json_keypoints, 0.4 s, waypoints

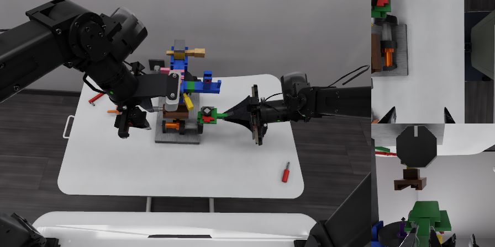R 330 -126 145, 6 94 -35, -100 7 1, 10. L 260 68 249, -4 -36 -93, -100 4 3, 43. Camera 0 -1 700, 48 -2 -88, 1 -100 3
{"right": {"points": [322.9, -237.9, 187.1, 345.4, -126.7, 145.3, 315.4, -124.6, 145.6]}, "left": {"points": [265.2, 111.2, 361.0, 229.0, 69.8, 249.9, 291.8, 67.2, 248.1]}}

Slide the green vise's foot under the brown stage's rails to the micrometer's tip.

{"right": {"points": [366.0, -228.2, 159.5, 375.9, -113.5, 124.0, 355.9, -113.4, 124.5]}, "left": {"points": [270.7, 180.2, 344.2, 243.8, 132.0, 232.9, 307.8, 139.2, 232.9]}}
